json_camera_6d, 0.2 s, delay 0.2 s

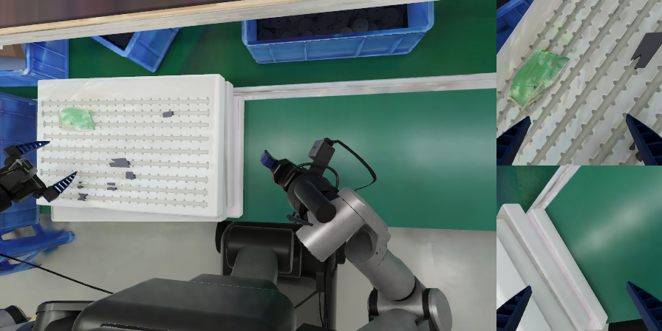R 85 -1 790, -20 -36 91, 79 49 37, 102. L -513 -15 852, 49 -50 72, 62 77 12, 102. Camera 995, -22 1 -98
{"right": {"position": [0.085, -0.001, 0.790], "rotation": [0.577, -0.794, -0.191, 0.793, 0.487, 0.367], "gripper": 0.102}, "left": {"position": [-0.513, -0.015, 0.852], "rotation": [0.613, -0.388, -0.688, 0.623, 0.773, 0.120], "gripper": 0.102}}

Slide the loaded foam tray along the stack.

{"right": {"position": [0.064, -0.005, 0.783], "rotation": [0.661, -0.744, -0.101, 0.720, 0.590, 0.364], "gripper": 0.102}, "left": {"position": [-0.536, -0.010, 0.859], "rotation": [0.677, -0.346, -0.650, 0.555, 0.819, 0.142], "gripper": 0.102}}
